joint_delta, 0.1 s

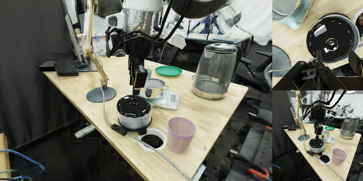R joints 8 8 24 -129 -13 143 -18, 487 292 143, 16 -1 -99, -86 49 -14, 53. Camera 201 538 340, 66 -58 -48, -67 -74 -1

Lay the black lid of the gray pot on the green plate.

R501516497503486506513499
